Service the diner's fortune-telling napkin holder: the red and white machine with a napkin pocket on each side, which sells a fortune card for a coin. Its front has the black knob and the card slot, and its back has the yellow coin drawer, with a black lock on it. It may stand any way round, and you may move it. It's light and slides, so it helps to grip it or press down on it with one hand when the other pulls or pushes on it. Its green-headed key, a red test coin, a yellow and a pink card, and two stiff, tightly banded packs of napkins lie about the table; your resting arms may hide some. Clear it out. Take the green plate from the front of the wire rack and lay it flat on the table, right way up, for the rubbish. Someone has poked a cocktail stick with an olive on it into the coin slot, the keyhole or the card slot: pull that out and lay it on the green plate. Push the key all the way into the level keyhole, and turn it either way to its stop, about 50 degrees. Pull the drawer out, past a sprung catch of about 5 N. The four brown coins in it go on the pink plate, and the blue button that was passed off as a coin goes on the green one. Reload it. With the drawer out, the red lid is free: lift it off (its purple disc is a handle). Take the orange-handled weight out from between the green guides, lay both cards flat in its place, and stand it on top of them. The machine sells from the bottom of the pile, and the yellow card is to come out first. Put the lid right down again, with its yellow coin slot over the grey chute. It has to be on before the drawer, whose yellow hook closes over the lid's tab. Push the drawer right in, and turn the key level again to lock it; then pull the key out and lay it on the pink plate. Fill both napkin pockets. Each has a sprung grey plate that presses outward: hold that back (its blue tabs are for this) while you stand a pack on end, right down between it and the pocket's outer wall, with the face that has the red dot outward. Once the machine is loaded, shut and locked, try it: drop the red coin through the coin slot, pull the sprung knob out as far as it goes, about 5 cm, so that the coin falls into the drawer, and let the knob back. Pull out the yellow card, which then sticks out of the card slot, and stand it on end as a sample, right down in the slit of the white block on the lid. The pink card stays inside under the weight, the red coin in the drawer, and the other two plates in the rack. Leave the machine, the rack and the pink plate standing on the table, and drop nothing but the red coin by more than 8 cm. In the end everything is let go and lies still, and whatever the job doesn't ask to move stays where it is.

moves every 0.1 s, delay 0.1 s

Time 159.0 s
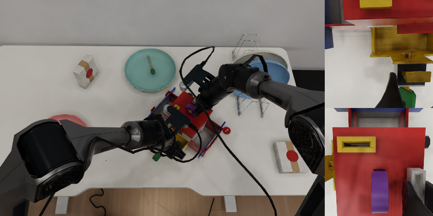C564 R533682342482597516563499578015 L508693315513598518578501437050

L482495491489500489500
L485502496487500485500
L489504500487499482500
L491504500487499481500
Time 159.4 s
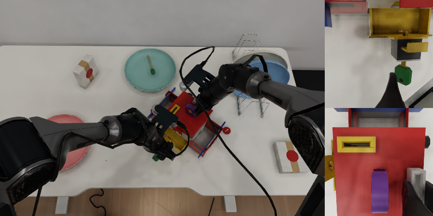C564 R533682342482597516563499578015 L502691311525597505577483438050

L491503501488499481500
L491503501488500481500
L490504499487500481500
L490505495486501481500
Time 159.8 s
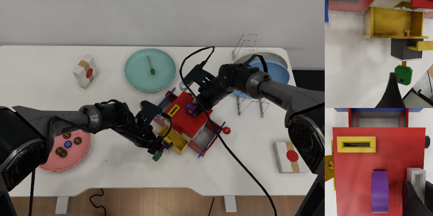C564 R533682342482597516563499578015 L500691313548587493571457444050

L490506494486501483500
L491505494487501484500
L493504494489501486500
L493503493489500486500
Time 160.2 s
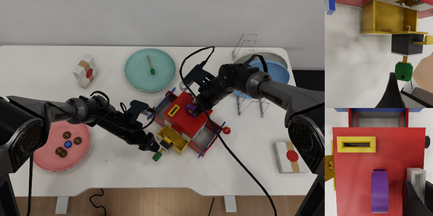C564 R533682342482597516563499578015 L497692313561578484563440450050

L493503493488500486500
L494503494489500487500
L496502495492500491500
L498500496495500494500
